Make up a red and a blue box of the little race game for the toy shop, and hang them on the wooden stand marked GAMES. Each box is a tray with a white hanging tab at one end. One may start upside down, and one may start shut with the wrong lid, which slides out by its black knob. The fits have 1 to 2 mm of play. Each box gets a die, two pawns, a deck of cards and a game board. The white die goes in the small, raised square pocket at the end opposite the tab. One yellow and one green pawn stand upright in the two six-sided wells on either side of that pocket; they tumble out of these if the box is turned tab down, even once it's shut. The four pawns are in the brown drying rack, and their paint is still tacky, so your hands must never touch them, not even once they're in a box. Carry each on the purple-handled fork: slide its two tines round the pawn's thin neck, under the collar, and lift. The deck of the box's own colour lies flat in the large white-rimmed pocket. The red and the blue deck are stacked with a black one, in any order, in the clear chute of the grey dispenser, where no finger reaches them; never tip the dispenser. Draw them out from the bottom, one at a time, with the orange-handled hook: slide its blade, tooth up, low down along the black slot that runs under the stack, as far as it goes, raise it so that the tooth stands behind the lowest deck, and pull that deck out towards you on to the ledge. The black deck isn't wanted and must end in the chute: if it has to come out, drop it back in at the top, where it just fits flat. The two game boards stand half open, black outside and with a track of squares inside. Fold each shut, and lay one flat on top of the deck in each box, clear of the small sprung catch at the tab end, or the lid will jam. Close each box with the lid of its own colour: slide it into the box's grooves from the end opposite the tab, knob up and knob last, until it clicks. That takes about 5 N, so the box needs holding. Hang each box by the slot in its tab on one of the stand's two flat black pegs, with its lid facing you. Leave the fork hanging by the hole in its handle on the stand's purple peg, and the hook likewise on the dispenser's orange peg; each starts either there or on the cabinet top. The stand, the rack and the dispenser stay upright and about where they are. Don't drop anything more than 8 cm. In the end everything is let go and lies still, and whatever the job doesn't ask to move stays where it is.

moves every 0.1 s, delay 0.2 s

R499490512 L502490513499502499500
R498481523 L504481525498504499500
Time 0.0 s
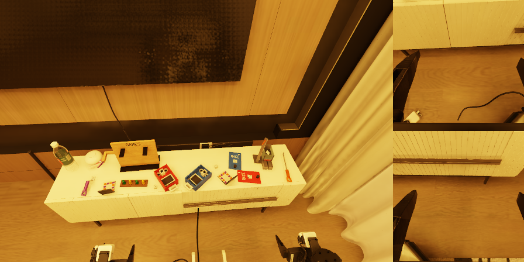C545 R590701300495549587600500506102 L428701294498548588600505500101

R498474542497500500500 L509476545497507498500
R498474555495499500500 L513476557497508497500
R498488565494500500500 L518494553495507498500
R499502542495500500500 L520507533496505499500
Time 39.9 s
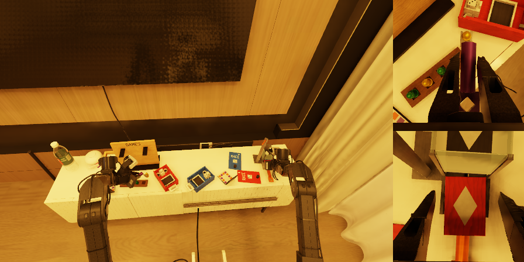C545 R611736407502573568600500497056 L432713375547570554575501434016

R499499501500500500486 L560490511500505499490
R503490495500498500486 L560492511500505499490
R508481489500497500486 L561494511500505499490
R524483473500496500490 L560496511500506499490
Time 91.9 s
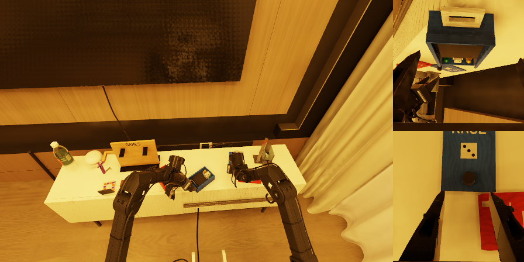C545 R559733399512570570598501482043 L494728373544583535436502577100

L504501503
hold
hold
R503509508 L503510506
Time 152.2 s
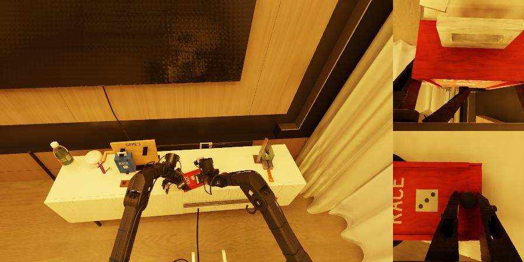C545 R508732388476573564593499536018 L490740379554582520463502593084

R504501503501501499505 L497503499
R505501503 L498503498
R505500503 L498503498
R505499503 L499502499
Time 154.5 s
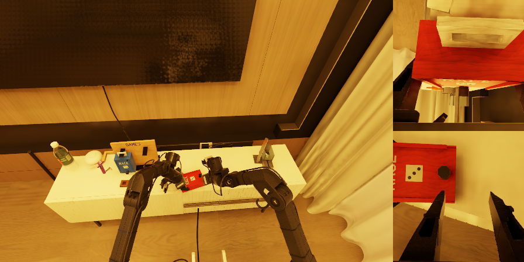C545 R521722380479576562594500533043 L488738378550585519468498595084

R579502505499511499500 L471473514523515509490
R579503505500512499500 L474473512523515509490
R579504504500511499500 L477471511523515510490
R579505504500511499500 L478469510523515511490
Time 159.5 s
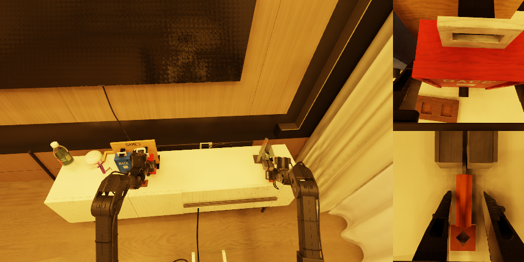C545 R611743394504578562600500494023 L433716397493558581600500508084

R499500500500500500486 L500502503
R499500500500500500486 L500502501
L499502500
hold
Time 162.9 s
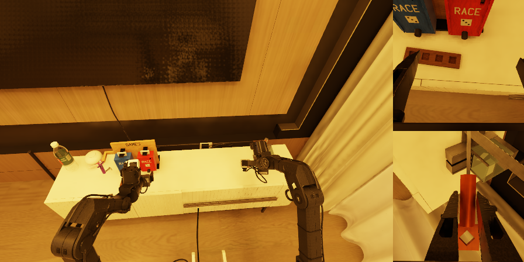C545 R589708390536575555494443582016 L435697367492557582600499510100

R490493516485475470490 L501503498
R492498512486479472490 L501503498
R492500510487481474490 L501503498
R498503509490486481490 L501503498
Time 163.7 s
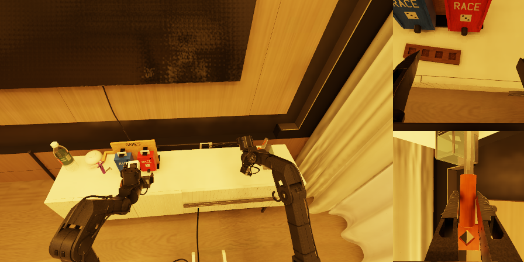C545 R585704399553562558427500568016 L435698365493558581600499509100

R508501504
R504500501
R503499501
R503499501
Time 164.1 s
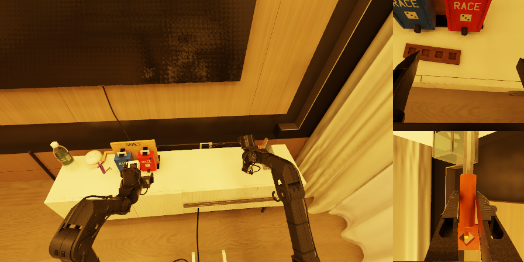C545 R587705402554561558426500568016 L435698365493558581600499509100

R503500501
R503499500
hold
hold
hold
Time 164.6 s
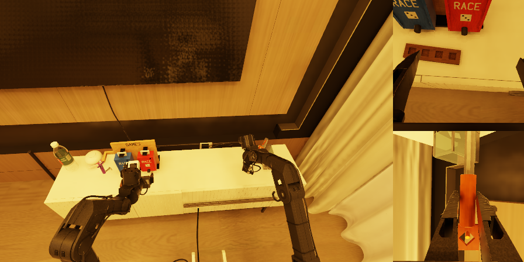C545 R587705402554561558426500568016 L435698365493558581600499509100

hold
R502497504499500501490 L501492486
R504494507500499501490 L501484473
R506493509 L501480470
R506495507 L501483474
R506497507 L501492485
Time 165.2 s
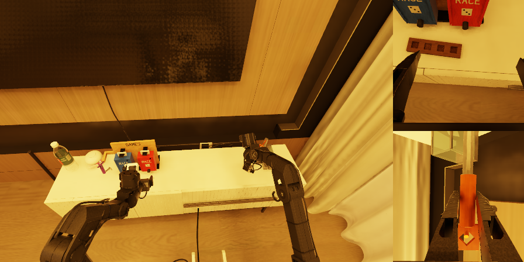C545 R588703403553562558426500567016 L435695359492558581600500510100

R505501506 L501498494
R506503505
R506503505
R506502506
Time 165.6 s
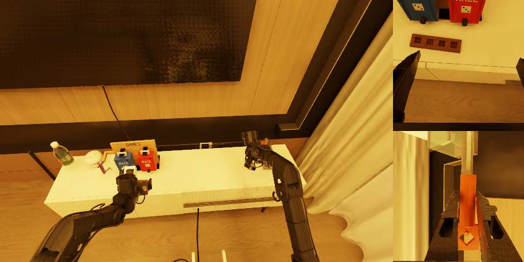C545 R590702406553561559426499567016 L436691354493557582600499509100

R506502506
R505504505
R505505504
R502503502
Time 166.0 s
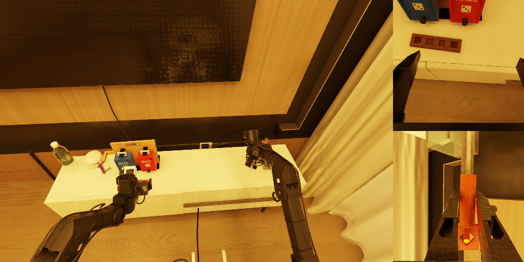C545 R592702408553561559426499567016 L436692354493558581600499509100

hold
hold
hold
hold
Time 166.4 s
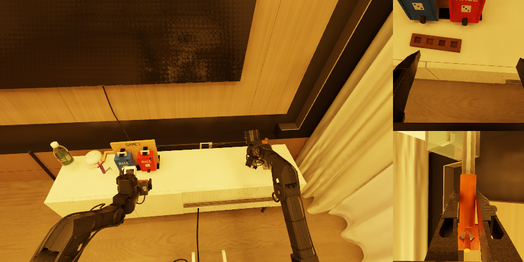C545 R593704409553561559426500567016 L436692354493558581600499509100

R500500500500499500528 L501493487
R500500500500499500528 L501485473
R500500499500500500521 L502481470
L502482475502502499500
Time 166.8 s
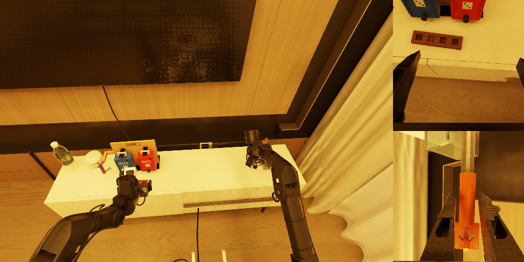C545 R593704409553561559426500567030 L436691351492559581599500510100

L502491486
L501497495
hold
hold
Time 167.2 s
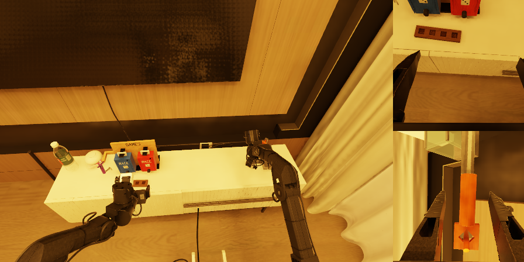C545 R593704409552561559425500567042 L437685343493557582600499509100

hold
R490495491
R480489482501500500500
R476483472
R476478467
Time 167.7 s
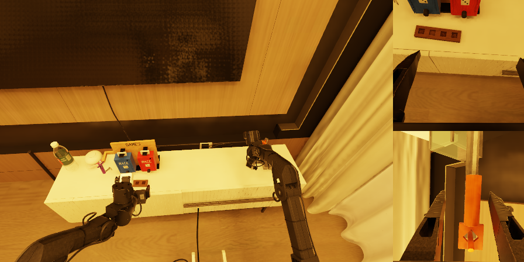C545 R593704407554561558427501568042 L437685343493557582600499509100

R487474461
R494471459
R499470459
R499470460
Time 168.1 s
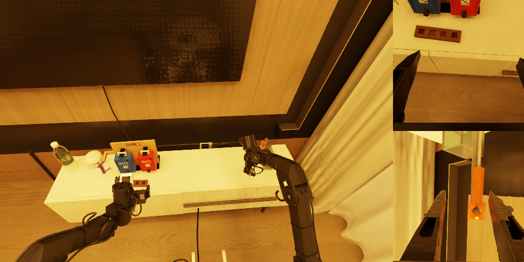C545 R587698394554561558426501567042 L437685343493557582600499509100

R499475468
R499481475
R499489487
R499495495
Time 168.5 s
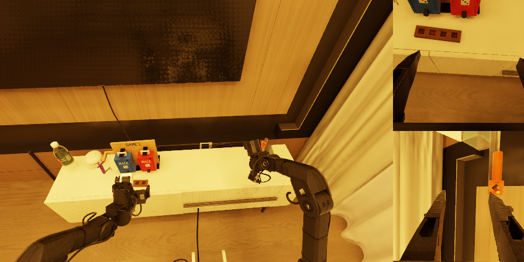C545 R588689380553561559426500567042 L437685343493557582600499509100

R498499499
R498501500
R498501500
hold
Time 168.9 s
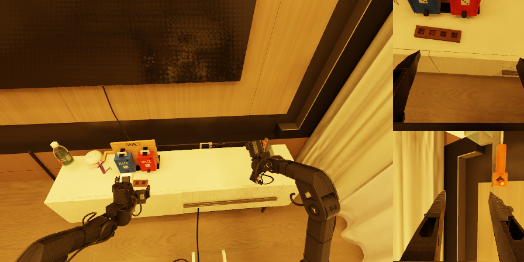C545 R588687378553560559426499567042 L437685343493557582600499509100

hold
hold
hold
hold
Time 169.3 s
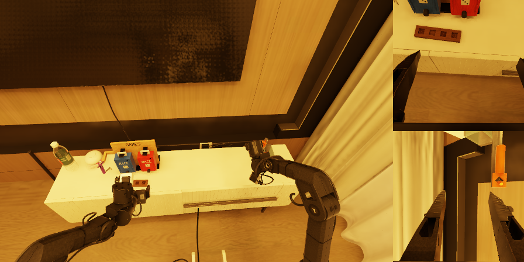C545 R588687378553561559426499567042 L437685343493557582600499509100

hold
hold
hold
hold
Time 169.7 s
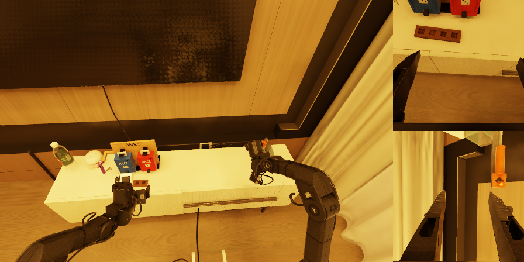C545 R587687378553561559426499567042 L437685343493557582600499509100

hold
hold
hold
hold
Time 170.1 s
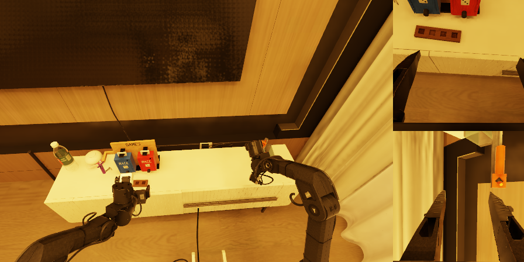C545 R587687378553561559426499567042 L437685343493557582600499509100

done
